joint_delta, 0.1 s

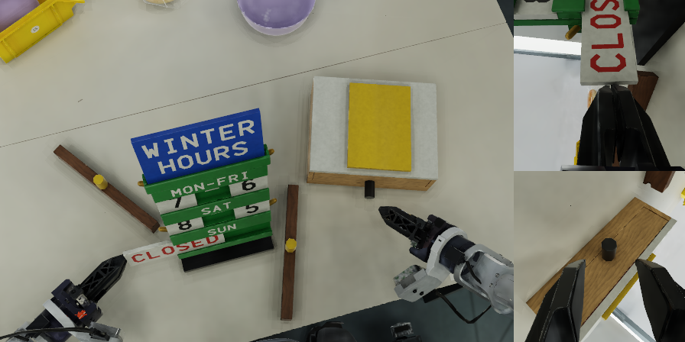R joints 1 -104 46 -20 -38 6 -27, 245 -239 55, 72 41 -55, 22 62 75, 37. L joints -7 55 -4 18 47 -63 12, 270 159 77, 56 -82 -13, -19 3 -98, 0. Camera 77 9 939, 30 -8 -95, -24 -97 0

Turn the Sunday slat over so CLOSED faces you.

R500500500500500500500501 L522469494416470570442500
